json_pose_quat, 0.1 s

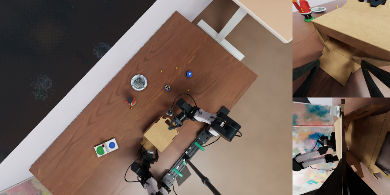R 224 -78 94, 9 96 -27, -2 -27 -96, 3. L 232 117 38, 38 -77 -52, -89 -46 3, 94. Camera 358 -5 1345, 10 -9 -99, -75 -66 -1
{"right": {"position": [0.224, -0.078, 0.094], "rotation": [0.601, -0.798, 0.035, -0.032], "gripper": 0.003}, "left": {"position": [0.232, 0.117, 0.038], "rotation": [0.266, 0.746, -0.449, 0.413], "gripper": 0.094}}

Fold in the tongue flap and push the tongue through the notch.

{"right": {"position": [0.227, -0.081, 0.095], "rotation": [0.599, -0.799, 0.042, -0.034], "gripper": 0.000}, "left": {"position": [0.235, 0.130, 0.029], "rotation": [0.254, 0.784, -0.402, 0.399]}}
